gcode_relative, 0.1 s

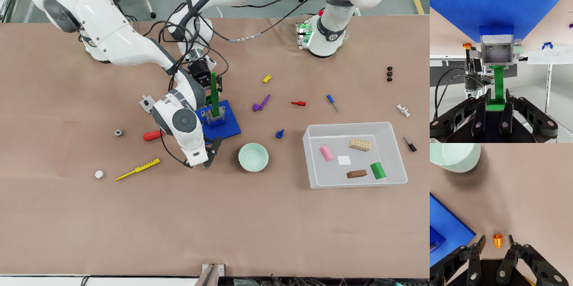R 560 -63 29, -1 -1 -100, 92 -40 -1, 57. L 384 10 167, 94 35 0, -35 94 0, 38. Camera 871 50 1022, -35 -4 -94, 0 100 -4

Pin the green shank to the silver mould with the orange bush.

T1 G91 G1 X0.3 Y0.5 Z0.1 A0.0 B0.0 C0.0 S57.0
T2 G91 G1 X0.0 Y0.0 Z0.0 A0.0 B0.0 C0.0 S37.8
